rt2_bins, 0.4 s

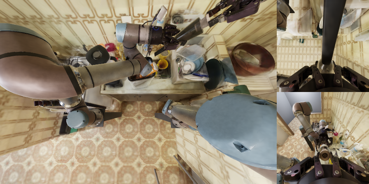R 404 -290 616, 4 64 -77, 100 -7 0, 41. L 407 -231 531, -4 -100 -5, 100 -4 0, 55. Camera 52 -18 833, 25 1 -97, 1 -100 -1

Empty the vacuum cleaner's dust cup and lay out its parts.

0 128 120 137 128 128 128 253 128 128 128 128 128 128 212
